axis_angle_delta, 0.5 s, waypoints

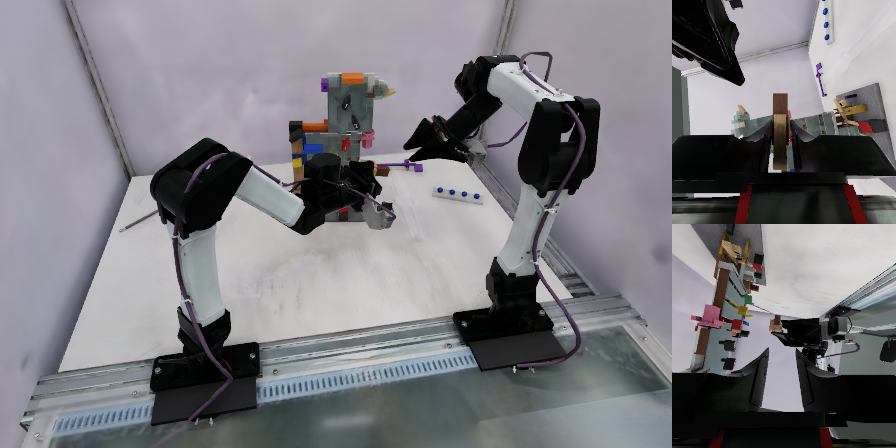R 302 -179 268, 14 60 -78, -99 1 -16, 40. L 320 -83 218, 51 -85 -11, 10 19 -98, 26. Camera -472 137 727, 76 -14 -63, -17 -98 0

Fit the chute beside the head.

right position: 0.0 0.0 0.0; rotation: -0.14 -0.61 0.78 0.2; gripper: 4.0
left position: -1.3 -1.8 2.7; rotation: -0.65 -0.75 -0.07 6.3; gripper: 0.0
